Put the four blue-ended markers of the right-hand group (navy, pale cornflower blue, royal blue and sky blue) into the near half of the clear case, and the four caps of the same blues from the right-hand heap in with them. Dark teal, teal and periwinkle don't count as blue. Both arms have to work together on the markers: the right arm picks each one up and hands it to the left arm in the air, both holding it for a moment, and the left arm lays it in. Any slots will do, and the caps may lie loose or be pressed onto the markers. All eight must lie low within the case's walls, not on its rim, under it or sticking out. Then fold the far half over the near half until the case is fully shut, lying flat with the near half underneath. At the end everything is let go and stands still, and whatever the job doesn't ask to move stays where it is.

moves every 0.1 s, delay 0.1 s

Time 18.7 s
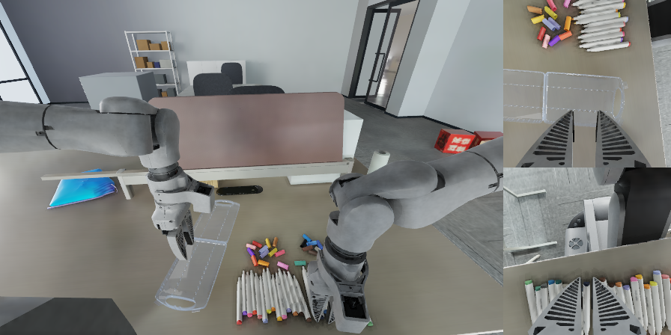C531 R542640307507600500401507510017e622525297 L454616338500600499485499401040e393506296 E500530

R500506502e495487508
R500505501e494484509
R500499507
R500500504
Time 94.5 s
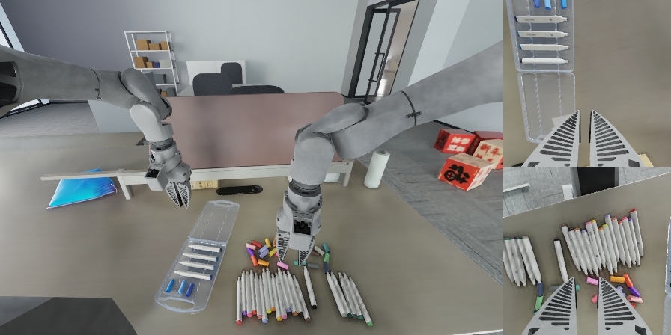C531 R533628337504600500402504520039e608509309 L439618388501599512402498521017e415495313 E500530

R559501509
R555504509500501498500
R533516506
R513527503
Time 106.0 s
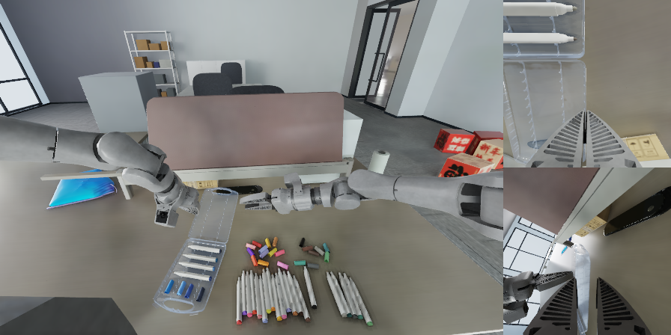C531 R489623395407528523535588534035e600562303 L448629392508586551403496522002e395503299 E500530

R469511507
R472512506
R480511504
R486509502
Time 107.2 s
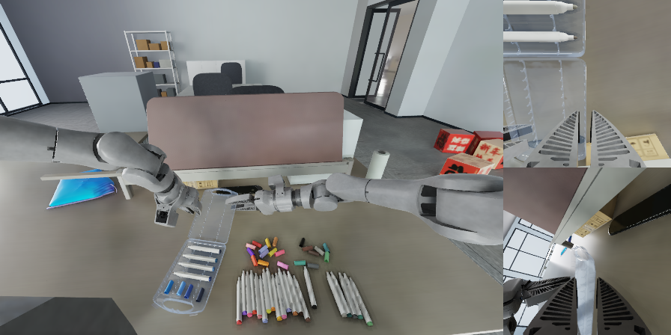C531 R476627399407528523534588534035e588566307 L448628392508586551402496522020e395502298 E500530

R500494498506498500500 L499480493497499500500
R500485496511496502500 L486473492494498500500
R500480493515495503500 L474470495491496500500
R501475489520495503500 L458474500488494500500
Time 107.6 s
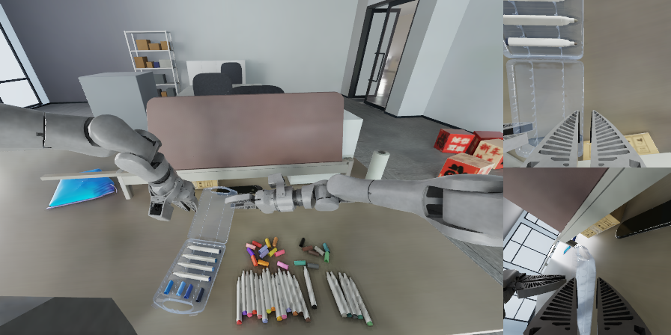C531 R476622397405523521531582548035e592566305 L442620388506590543402498518020e395498296 E500530

R501472486523495504500 L450478504486494500500
R500470481526495504500e521510478 L449484505486494500500
R499470476528495503500e520512476 L452489506485494500500
R498475472526496499500 L464494504488495500500
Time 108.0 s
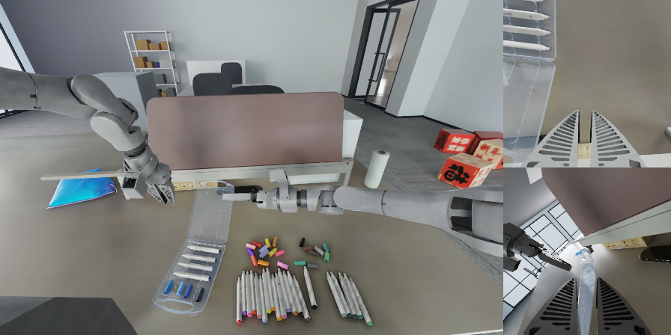C531 R475609389403512520523558578035e601567298 L420614391503597525400501509020e400492300 E500530

R497478471524497495500 L476497502491496501500e526504525
R497479470525497493500 L490500500495498500500
R497480467526496493500 L498502498
R496484464527496492500 L502501498
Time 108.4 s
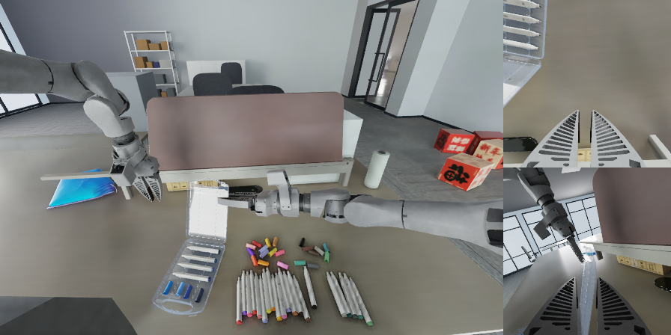C531 R473602376403514519522523595035e610566291 L414613392502598518400501505020e408492307 E500530

R495488462528496492500 L502500499
R495492461528496492500 L502500499e506496503
R496497461527496493500 L502501499e507496504
R496503461526496493500e510503480 L504497503
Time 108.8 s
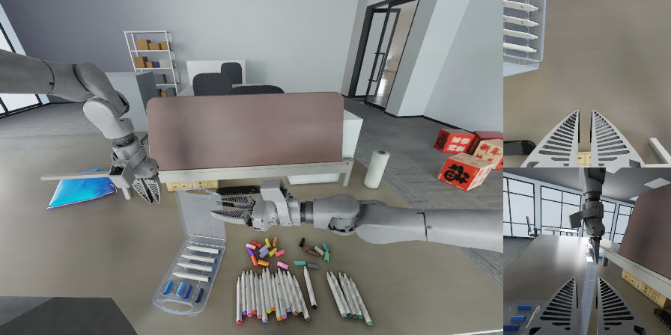C531 R470600359404519520516479597035e616563285 L414613391502598517400501505020e408492307 E500530

R495508461526496492500e509505481 L502500500
R495516463525495489500
R495520465524495487500
R494524468526494485500
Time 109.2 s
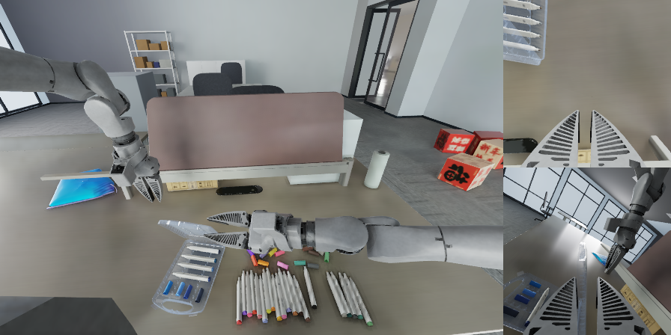C531 R467605343406526521502442581035e619564279 L414613391502598517400501505020e409491307 E500530

R493528469527493484500
R493530475526493485500 Le507496503
R493530478523493486500 Le507495503
R494530482521493487500 L502496503
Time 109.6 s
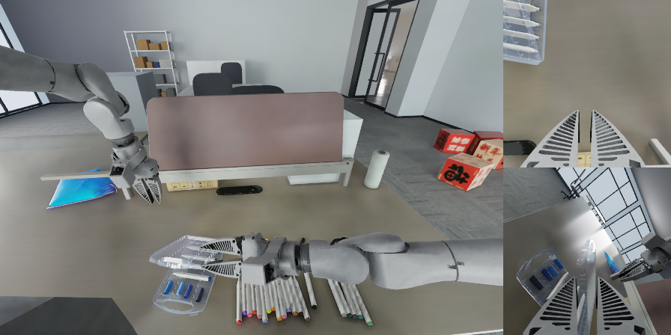C531 R465617332410538522480420556035e620565277 L414614391502599517400501505020e410490308 E500530

R494530485519492488500
R496524490514494491500 L498501499
R497519494511496493500e494510497
R501513497507497496500e498507495
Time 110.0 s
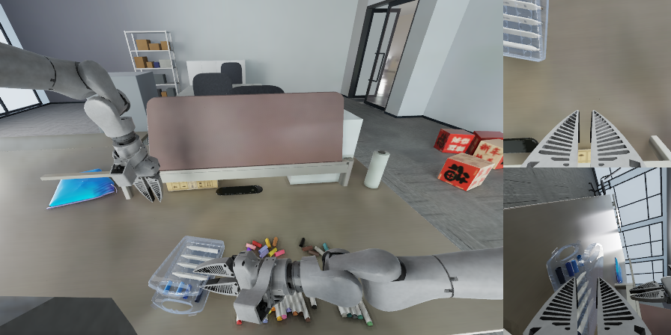C531 R463630326415546524461413529035e618567277 L414613391502599517400501505020e410490308 E500530

R504508498503499499500
R509503499
R513501499 Le506497503
R517499498 Le507497503
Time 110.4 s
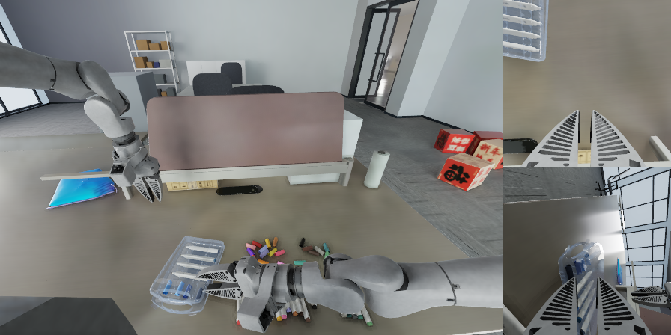C531 R466632325415547525460413527035e619567274 L414614391502599517400501505020e411489308 E500530

R521497498 L502497503
R528486505
R533475511
R532463519 L500502499
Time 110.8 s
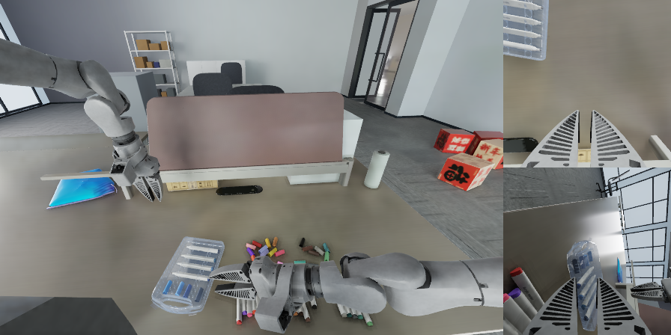C531 R477628326415547524459413527035e625560270 L415613392502598517400501505020e412488308 E500530

R530457523
R522466518
R513475512
R505487506
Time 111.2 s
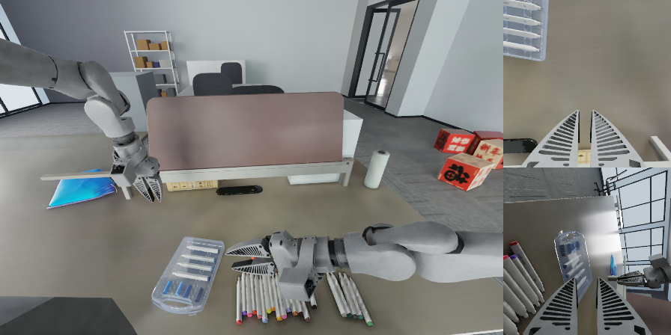C531 R485615332415547525460413527035e630552267 L414613391502598517400501505020e412488308 E500530

R502495503 Le504498502
R500498501 Le504498502
R500498501 L501498502
R500498501
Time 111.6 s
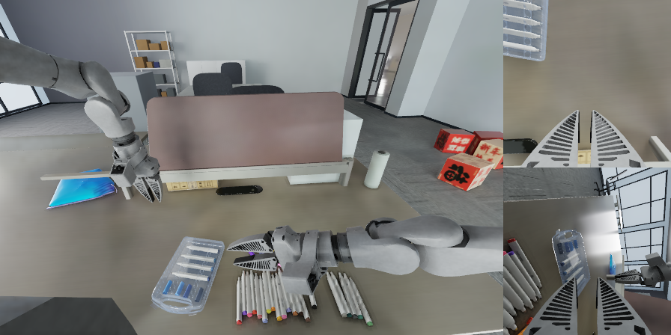C531 R486614332415547525460412527035e630551267 L414613391502598517400501505020e413488309 E500530

R500498501
R500498501
hold
hold
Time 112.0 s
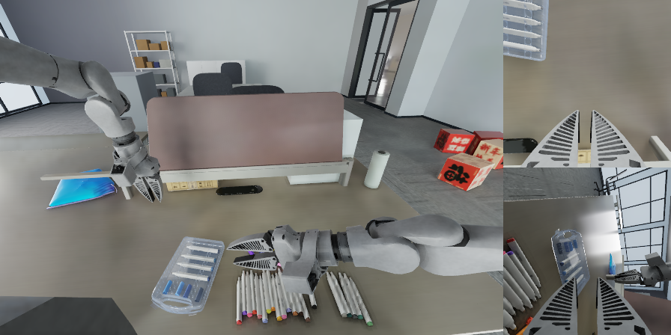C531 R486613332415547525460412527035e630551267 L414613391502598517400501505020e413488309 E500530

hold
hold
hold
hold
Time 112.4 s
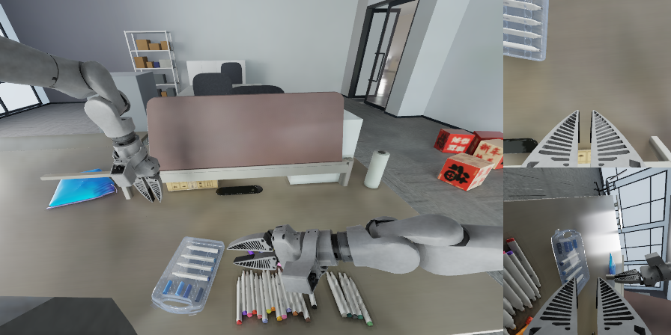C531 R486613332415547525460412527035e630550267 L414613391502598517400501505020e413488309 E500530

hold
hold
hold
hold
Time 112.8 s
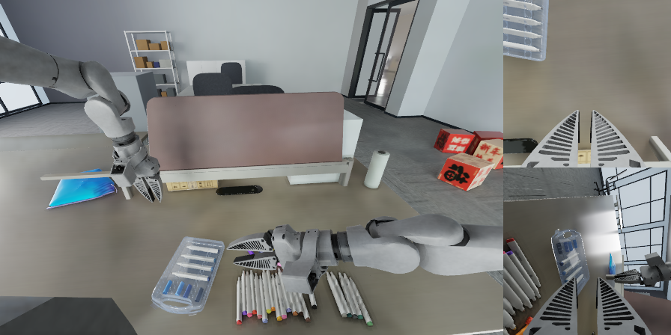C531 R486613332415547525460412527035e630550267 L414613391502598517400501505020e413488309 E500530

hold
hold
hold
hold
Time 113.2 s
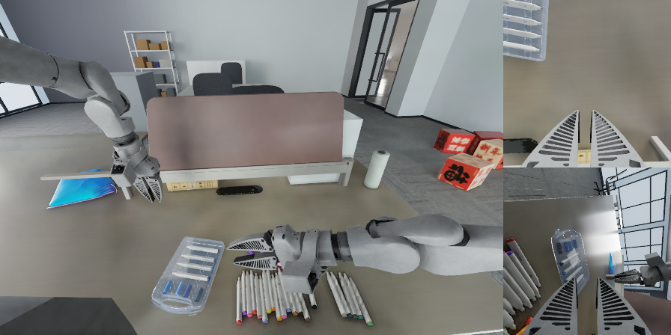C531 R486613332415547525460412527036e630550267 L414613391502598517400501505020e413488309 E500530

done
